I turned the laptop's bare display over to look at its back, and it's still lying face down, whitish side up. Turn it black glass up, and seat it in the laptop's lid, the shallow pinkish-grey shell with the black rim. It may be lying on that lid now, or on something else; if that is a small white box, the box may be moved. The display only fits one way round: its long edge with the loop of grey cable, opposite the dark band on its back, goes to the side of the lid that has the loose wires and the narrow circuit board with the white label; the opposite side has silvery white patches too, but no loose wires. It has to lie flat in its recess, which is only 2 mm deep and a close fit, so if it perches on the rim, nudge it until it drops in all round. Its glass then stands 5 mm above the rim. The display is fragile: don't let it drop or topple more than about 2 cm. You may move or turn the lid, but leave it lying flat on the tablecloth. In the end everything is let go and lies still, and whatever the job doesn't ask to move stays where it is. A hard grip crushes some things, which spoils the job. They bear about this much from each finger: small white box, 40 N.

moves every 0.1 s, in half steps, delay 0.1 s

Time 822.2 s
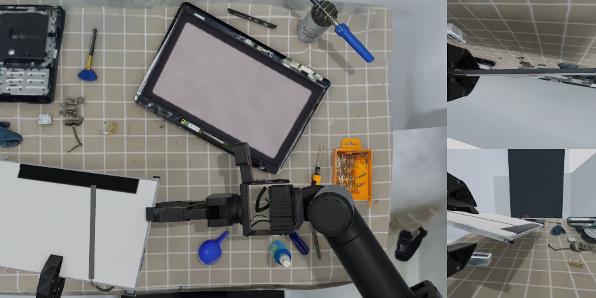C586 R477692220403523495523597501051e587646169 L431695199517517597484403520007e418602110

R524490503 L498472504
R524490505 L498476504
R526490505 L498476504
R528492507 L498476504
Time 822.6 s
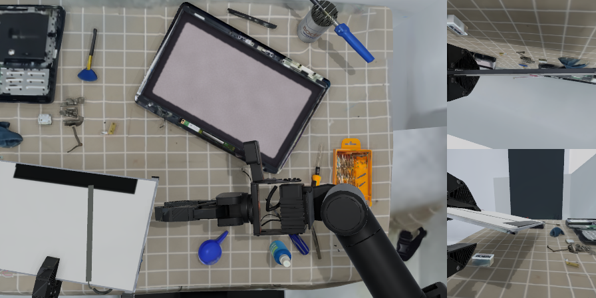C586 R481690221403523495523597501051e591644169 L430691199517517597484403520007e417599109

R526492505 L498478504
R524492505 L498480504
R522492505 L498480504
R520492505 L498482504
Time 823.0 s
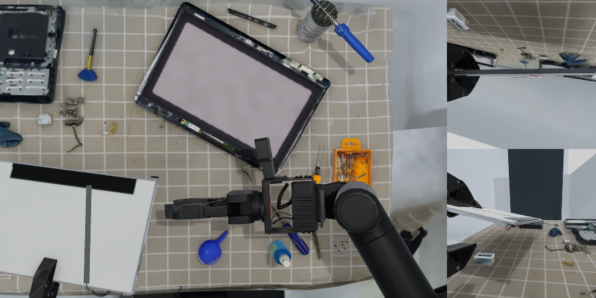C586 R486688222403523495523597501051e594643169 L430687199517517597484403520007e417596108

R518494505 L498484504
R514498503 L498486504
R514498503 L498488504
R514496501 L498488504
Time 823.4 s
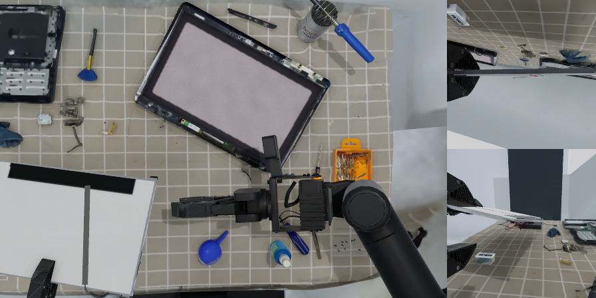C586 R489686223403523495523597501051e596642169 L430686199517517597484403520007e417594108

R514496503 L498490504
R512496503 L498490504
R510496502 L500490504
R510496502 L500490504
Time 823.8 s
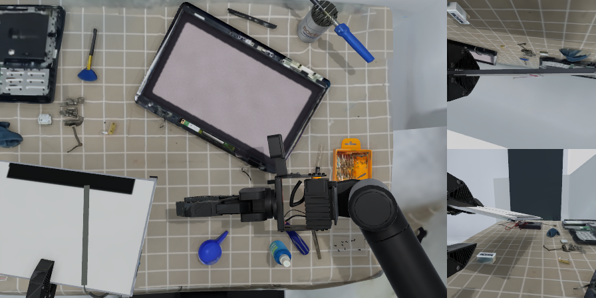C586 R491686223403523495523597501051e597641170 L430685199517517597484403520007e417593108

R512498503 L498490504
R512498503 L498490502
R512498503 L498490502
R510496502 L498492504
